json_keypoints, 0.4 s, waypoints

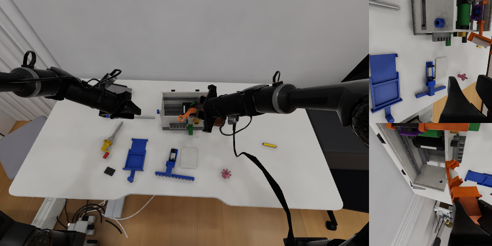R 380 -23 204, 35 64 -69, -93 11 -36, 20. L 364 173 209, 16 -64 -75, 0 -76 65, 28. Camera 22 -2 684, 54 2 -84, 3 -100 0
{"right": {"points": [338.5, -99.0, 286.2, 398.7, -24.8, 210.8, 361.6, -20.2, 196.4]}, "left": {"points": [345.1, 249.1, 299.7, 364.1, 154.1, 225.0, 364.0, 191.0, 193.7]}}

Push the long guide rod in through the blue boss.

{"right": {"points": [332.9, -86.0, 294.6, 391.7, -17.9, 214.6, 374.7, -18.5, 204.1]}, "left": {"points": [336.4, 287.9, 309.8, 368.2, 214.2, 217.4, 365.7, 257.0, 195.0]}}
